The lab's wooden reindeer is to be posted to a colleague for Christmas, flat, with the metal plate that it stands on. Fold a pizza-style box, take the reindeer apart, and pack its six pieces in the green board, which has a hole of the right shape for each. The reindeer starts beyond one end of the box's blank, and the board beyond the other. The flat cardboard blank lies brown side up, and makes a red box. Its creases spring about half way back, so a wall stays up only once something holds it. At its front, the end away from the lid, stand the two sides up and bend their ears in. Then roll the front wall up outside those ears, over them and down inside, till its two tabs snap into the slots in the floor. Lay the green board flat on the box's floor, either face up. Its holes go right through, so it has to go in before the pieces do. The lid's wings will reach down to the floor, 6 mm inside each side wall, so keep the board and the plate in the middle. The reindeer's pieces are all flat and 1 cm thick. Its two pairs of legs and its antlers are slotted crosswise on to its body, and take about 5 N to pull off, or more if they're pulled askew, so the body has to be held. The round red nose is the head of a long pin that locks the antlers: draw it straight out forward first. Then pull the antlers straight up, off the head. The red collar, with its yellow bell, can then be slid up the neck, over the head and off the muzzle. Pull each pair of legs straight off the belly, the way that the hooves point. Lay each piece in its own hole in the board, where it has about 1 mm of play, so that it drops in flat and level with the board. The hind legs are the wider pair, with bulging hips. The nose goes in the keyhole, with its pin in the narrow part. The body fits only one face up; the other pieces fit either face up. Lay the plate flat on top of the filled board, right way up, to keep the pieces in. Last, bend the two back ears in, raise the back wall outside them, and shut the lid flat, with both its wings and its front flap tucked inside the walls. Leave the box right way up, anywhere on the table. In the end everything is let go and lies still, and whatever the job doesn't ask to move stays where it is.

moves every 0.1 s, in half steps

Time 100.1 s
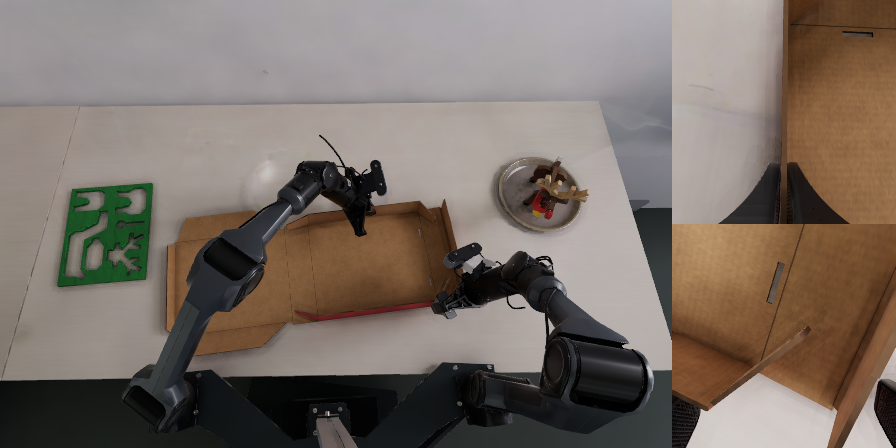C568 R570735302470595500586527543099 L527734354553585503514496401003

R501500506
hold
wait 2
R490500500497502504500 L502502500
R480500498495500507500 L502504500
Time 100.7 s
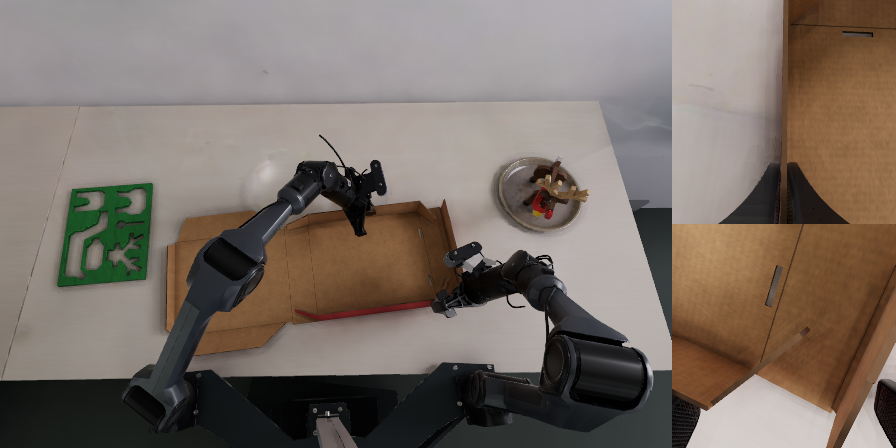C568 R569735303469595500586528542099 L527734354553585504513496401003

R472498497498498502500 L502506500
R470494497500498498500 L502508500500498500498
R470490497506500489500 L502508498
R476486498509500483500 L502508498498494500498
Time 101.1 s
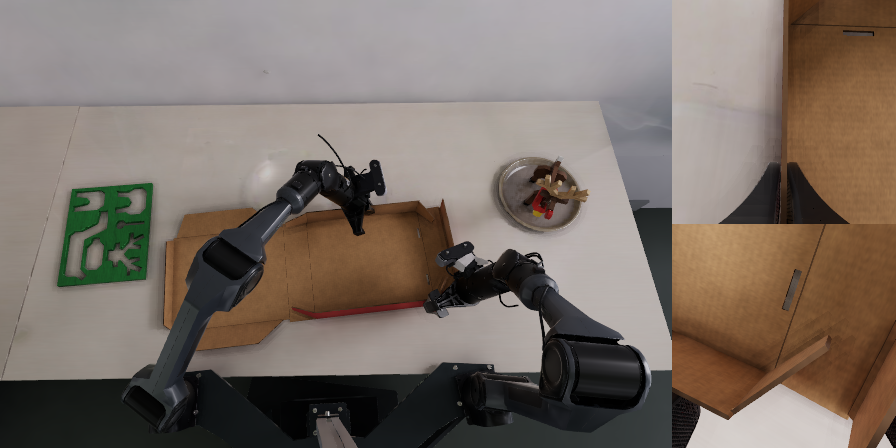C568 R565734302471596499587527542099 L526734355552585504512498401003

R480486498511500482500 L505508497498494500498
R482486497511498484500 L507506495496492499498
R484488497511498486500 L509508494494492499498
R484490497508498487500 L510508492492490499498
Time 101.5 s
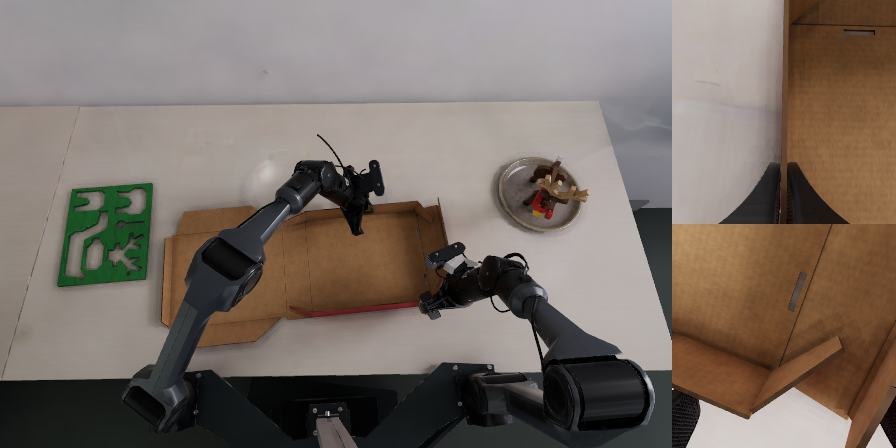C568 R563732302480598503589517543100 L526734355552585505511499401003

R482490499508498487500 L510508492492490499498
R480490498510498490500 L512508492492488499498
R486492500507498493500 L512508490492488499498
R490494500507498497500 L512508490490488498498
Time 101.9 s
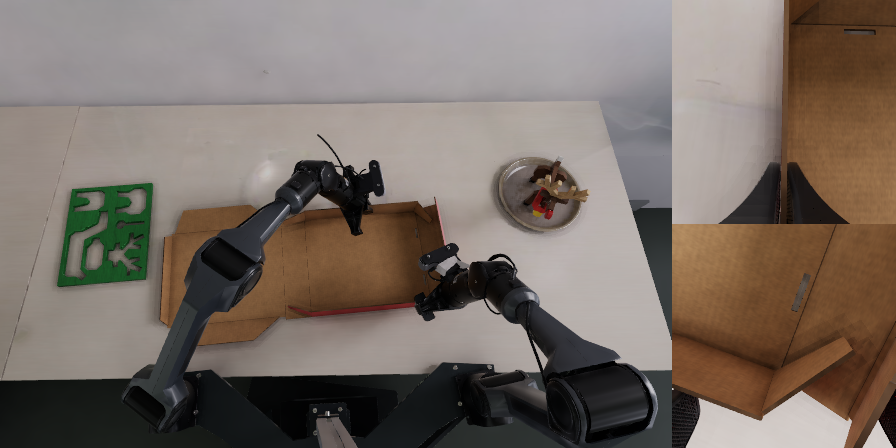C568 R561732302486599505590511543100 L525734355551586505511500401003

R492496501 L512508490490488498498
R493496503 L514508490490488498498
R493496503 L514508490490488498498
R493496503 L514508490491488496498
R493496503 L514508492491488496498
R494496501 L514508492492488499498
